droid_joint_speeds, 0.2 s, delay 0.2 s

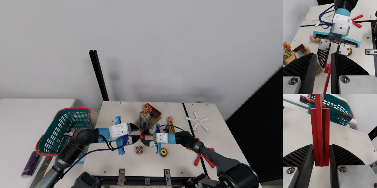R joints 21 77 -34 -88 -52 33, 215 7 169, 16 92 -36, 93 -1 37, 23. L joints -29 55 -61 -41 57 68, 175 44 308, 32 -80 -51, -94 -20 -27, 22. Camera -87 36 853, 70 -2 -71, 1 -100 3

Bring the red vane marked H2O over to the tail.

[0.00, 0.01, 0.00, 0.00, 0.00, 0.00, 1.00, 0.23, 0.07, 0.15, -0.21, 0.13, 0.59, 0.78]
